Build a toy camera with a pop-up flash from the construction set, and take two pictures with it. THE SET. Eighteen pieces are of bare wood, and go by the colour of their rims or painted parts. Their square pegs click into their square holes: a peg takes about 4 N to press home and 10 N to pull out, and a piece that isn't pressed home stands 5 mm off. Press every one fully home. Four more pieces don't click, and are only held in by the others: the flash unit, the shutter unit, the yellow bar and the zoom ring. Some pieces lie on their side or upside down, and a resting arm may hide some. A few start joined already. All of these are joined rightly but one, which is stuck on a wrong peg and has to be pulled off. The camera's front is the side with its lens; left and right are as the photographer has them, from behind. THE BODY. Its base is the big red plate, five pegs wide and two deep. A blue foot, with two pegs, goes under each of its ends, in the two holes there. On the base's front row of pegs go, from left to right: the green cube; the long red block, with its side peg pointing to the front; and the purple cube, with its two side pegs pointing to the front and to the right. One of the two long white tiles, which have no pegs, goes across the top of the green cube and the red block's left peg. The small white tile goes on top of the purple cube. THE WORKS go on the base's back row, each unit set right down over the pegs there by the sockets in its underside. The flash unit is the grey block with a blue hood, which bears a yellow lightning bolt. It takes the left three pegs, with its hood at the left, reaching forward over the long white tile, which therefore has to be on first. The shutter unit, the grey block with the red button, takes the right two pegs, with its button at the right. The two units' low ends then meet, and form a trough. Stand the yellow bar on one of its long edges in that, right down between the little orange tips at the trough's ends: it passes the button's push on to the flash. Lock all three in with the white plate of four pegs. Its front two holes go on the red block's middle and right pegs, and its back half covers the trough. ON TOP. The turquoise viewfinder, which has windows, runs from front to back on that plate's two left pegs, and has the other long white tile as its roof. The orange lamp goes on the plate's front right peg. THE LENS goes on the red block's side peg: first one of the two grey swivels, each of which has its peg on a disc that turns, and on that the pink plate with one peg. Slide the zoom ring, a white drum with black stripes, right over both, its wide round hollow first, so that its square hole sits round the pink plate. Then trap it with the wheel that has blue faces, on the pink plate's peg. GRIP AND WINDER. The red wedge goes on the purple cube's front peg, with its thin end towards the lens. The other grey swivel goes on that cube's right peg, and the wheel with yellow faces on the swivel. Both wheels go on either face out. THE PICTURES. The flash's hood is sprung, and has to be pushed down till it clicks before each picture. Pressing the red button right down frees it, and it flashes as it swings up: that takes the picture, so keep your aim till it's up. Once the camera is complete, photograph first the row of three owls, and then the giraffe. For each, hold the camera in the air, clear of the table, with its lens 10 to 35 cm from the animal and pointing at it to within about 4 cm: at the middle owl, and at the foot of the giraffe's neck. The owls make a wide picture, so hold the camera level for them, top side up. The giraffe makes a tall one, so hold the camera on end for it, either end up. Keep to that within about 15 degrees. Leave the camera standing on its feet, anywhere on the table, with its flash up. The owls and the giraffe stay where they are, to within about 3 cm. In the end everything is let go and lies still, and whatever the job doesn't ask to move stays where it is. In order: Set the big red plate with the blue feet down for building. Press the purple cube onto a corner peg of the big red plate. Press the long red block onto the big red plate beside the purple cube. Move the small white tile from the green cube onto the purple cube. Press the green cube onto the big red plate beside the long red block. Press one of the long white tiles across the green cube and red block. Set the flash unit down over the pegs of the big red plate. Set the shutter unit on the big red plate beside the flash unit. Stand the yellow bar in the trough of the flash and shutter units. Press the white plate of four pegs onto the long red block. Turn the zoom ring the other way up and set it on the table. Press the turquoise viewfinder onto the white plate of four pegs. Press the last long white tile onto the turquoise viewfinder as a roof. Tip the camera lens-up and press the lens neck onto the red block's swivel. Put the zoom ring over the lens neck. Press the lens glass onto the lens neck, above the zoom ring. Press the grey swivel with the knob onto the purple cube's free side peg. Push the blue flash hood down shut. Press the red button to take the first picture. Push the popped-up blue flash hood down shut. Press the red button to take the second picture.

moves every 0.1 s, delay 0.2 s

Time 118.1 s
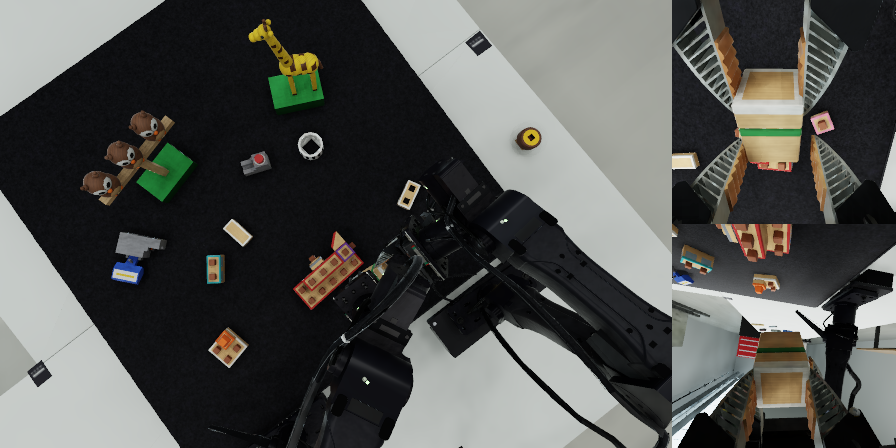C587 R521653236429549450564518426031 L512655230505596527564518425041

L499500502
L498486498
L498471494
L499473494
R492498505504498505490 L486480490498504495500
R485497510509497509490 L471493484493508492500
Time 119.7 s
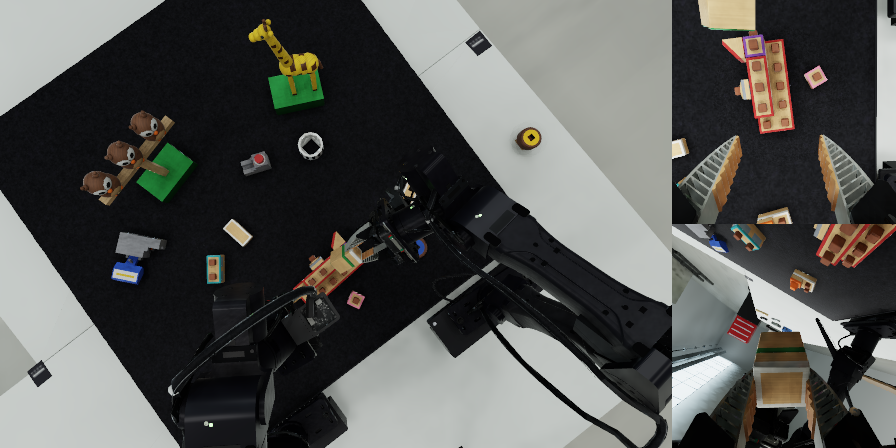C587 R508653244420542456561553441031 L484649220536591521555498417051

R474501503521491523490 L498483492530515482500
R475499502521491524490 L497483494531513484500
R477498500522491524490 L498482495533511487500
R479497497522491525490 L498481496534509488500
R481496495522491525490 L498481497534507491500
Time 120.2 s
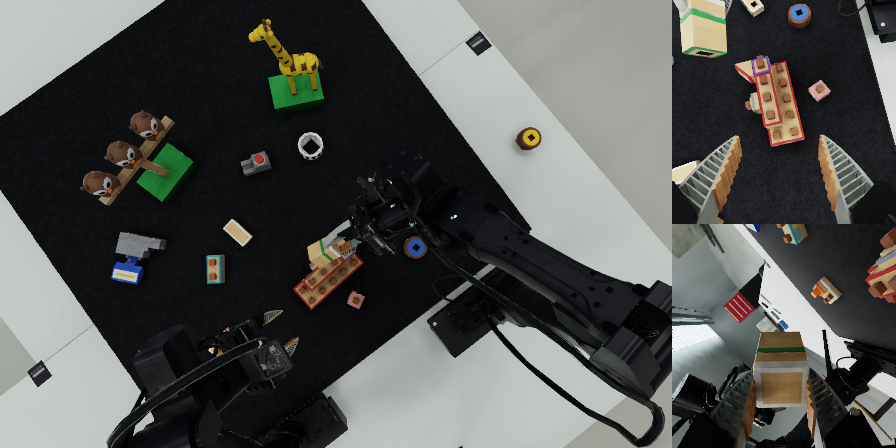C587 R498655247416532456550577460031 L476648214554574539549510413051

R482495493522491525490 L498480498535506493500
R485494492522492525490 L498481499535505496500
R487493489523492526490 L498481499535504498500
R490492487523492526490 L504483503534504499500
R491491486523492526490 L509484507533504501500
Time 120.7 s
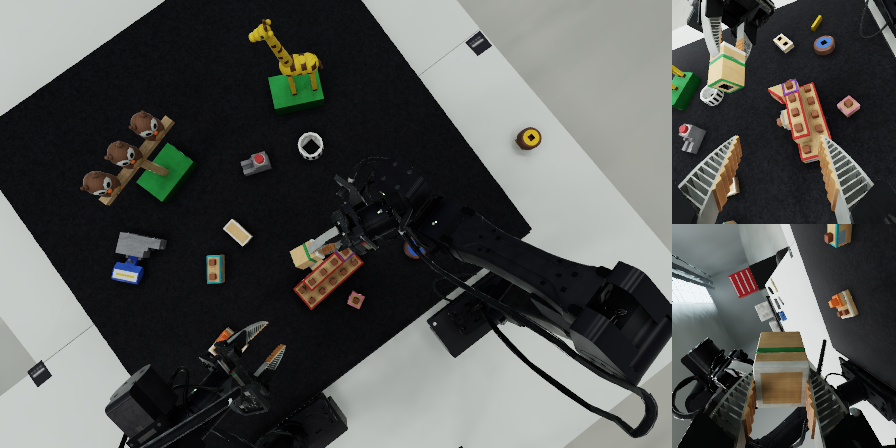C587 R492655245414520454531594483031 L471646211559553561550535421051

R494490484522493526490 L510484508525504500500
R496491482522493526490 L506483508517504499500
R498491480522493527490 L503484507511504498500
R500489479522494527490 L505489503506504497500
R502488477522494527490 L506491501505504497500
